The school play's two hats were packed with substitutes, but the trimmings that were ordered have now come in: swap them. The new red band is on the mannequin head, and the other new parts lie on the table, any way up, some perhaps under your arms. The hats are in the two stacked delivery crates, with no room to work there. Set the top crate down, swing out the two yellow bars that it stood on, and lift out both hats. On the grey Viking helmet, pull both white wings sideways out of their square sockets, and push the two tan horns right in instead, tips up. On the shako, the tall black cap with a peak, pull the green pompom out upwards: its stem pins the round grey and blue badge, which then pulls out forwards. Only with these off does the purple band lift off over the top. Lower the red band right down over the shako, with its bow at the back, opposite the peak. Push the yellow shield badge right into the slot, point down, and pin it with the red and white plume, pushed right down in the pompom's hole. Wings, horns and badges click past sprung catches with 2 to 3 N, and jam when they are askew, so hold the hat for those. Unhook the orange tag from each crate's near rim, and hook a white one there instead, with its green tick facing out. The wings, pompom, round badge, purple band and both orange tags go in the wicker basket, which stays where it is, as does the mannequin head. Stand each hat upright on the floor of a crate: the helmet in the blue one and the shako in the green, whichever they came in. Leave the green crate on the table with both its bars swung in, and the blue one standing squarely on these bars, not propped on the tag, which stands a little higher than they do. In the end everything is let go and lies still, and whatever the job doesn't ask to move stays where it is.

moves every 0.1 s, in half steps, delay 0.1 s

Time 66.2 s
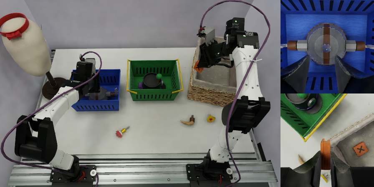C558 R566669396450574545575510566014 L438705389498571570600500502042

R580506538501546501490
R570508536501542501490
R571526541500544503490
R574538544500548503490
R566538540500542503490
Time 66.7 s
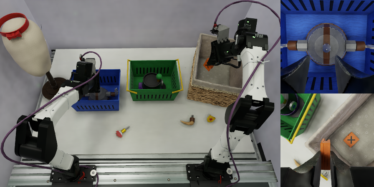C558 R578671400460574554587513547014 L438705389498571570600500502042

R560544546501544501490
R555548550506546500490
R551556551504544499490
R541562549504542499490
R531556556511538498490
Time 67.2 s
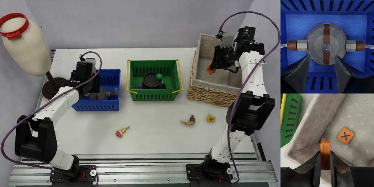C558 R586684404470577556595517526014 L438705389498571570600500502042

R524568559511536498490
R520548549510530496490
R514544555513522496490
R511552560513516496490
R508580557510514496490
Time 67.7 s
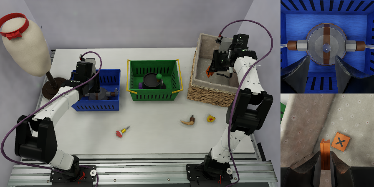C558 R588694409479577561598517513014 L438705389498571570600500502042

R507574547506512497490
R509582549503510497490
R511578554506508497490
R513576553507508496490
R510584547506508497490
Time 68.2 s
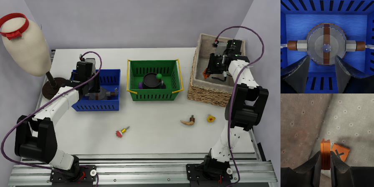C558 R588707415480576562598517510014 L438705389498571570600500502042

R510580542504508496490
R508554536506506497490
R508534530507506496490
R506518522506506497490
R505514517506506497490
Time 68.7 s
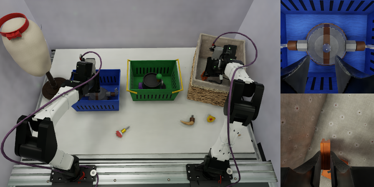C558 R589717419481576562598517510014 L438705389498571570600500502042

R505514514503506497525
R504516513503506497525
R504516510500506497523
R503516506
R501514501
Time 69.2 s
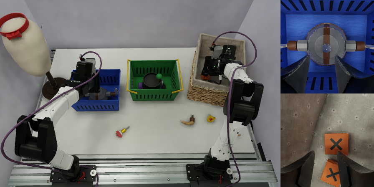C558 R589717421483575564598515509038 L438705389498571570600500502042

R501506499
hold
R499474490
R497450481
R495420467
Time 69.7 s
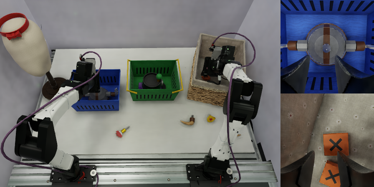C558 R590719421484575564599515507038 L438705389498571570600500502042

R494388457
R494364457
R497354460508498500500
R497386473507498499500
R498426477
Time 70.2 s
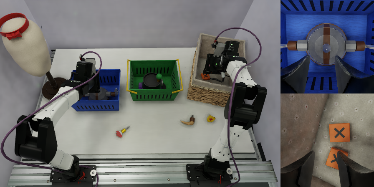C558 R589706416484576563599515507038 L438705389498571570600500502042

R500458482
R499468484
R501466489
R500464492
R503464495
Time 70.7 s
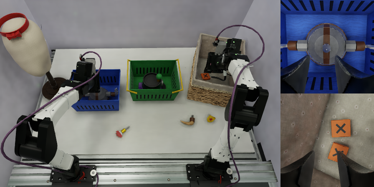C558 R588703414484577562599515507038 L438705389498571570600500502042

R502466496506500500500
R501472499506498500500
R500482500
R500496500
R499506501
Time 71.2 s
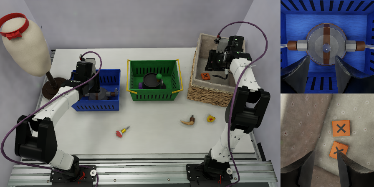C558 R588698414484575564599515507038 L438705389498571570600500502042

R499510499
R500510500
R500510500
R500508500
R500508500
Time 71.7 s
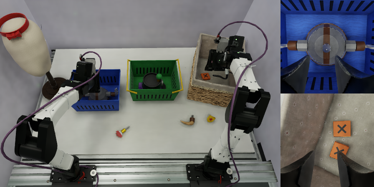C558 R588698414483575564598515508038 L438705389498571570600500502042

R500508500
R500508500
R500508500
R507492502 L501508504
R514478504 L505516509
R518450505500498500500 L508522512
R519432510503496500500 L511528515501500499500
R506426497504492502500 L512530516
R491430484503488503500 L508532515
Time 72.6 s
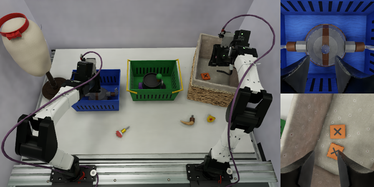C558 R591688415483572567599514509038 L439706389499571571600500502042

R480434472503486503500 L505534512
R481450476503490503500 L504532507
R469442466510486502500 L503534506
R461430454515482502500 L503538503
R453416445523478501500 L501540501
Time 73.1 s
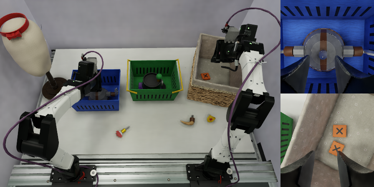C558 R590680413478571567598515515038 L440706392499569572600500502042

R441422434525474501500 L500544503
R433440431524472503500 L500546500
R442464447518476502500 L499546499
R437476454521472503506 L497548497
R435482454524470503506 L497546497
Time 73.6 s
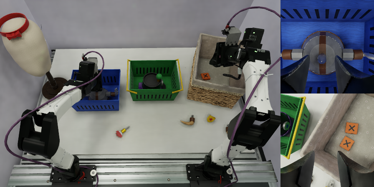C558 R582668400469562572595514529038 L440708393499569572600499502042

R444488462521474503505 L497544497
R439480458524472503500 L497546497
R434474460530470503500 L497546497
R444486467524474503500 L497546494
R440488460524472503500 L496542493
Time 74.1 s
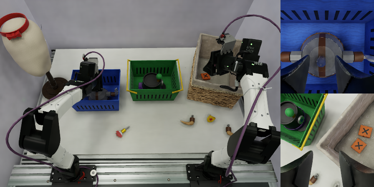C558 R572668390457555572589513543043 L440710394499569573600499502042

R437486460527470503500 L495540491
R448494469521476503500 L496536493
R438494464522472504500 L495538491
R434492465525470504500 L495534491
R420504459527466506500 L497520494
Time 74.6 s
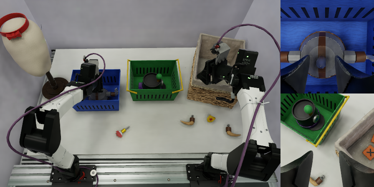C558 R563668381447547571582509556043 L440713393499570571600500502042

R412504456528464507500 L499504501
R408502467528464507500 L500496503504498499483
R408504478526464509500 L500496503504498499483
R403504493526466509500 L499498501503500500462
R399504502525470510500 L497496500500500500473
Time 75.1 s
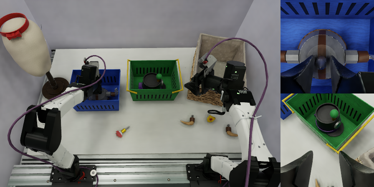C558 R547672373431536563568504573043 L440715393499570571600500502021

R425496506521480508500 L499498496500500500484
R434490516519486510500 L500474494497500500486
R439492528515492508500 L500448494497502500486
R436502533511494506500 L497420494497500500486
R440512538505498506500 L496390496
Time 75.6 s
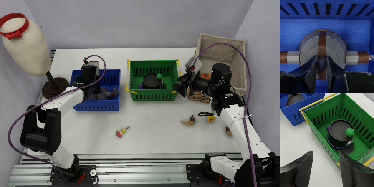C558 R533671372421527555556496583043 L440715393498571570600500502015

R466514534501504504500 L498364504503500497490
R487508528500508503500 L501346513507498496490
R496504520500510503500 L501370513510498496490
R498506515500508503500 L497380508506496497490
R496508514499508501500 L493388501500494497490
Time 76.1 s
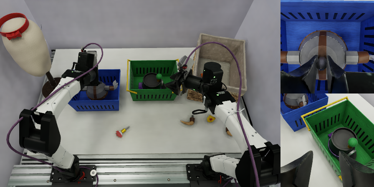C558 R527672376419525554554494584043 L440698394498573568600500502015

R497510511497506503500 L493394501500494497490
R497510508496504501500 L495386512504494496490
R500510506 L495396510500494497490
R500506503 L495408507495494497490
L524422506497504494490
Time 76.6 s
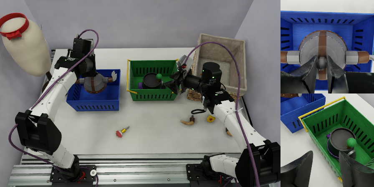C558 R527673377420525555556496583044 L441681395498574568600499504015

L552440501499512493490
L577456496500522492490
L567466499502518493490
L579468502505522490490
L582464504509524489490
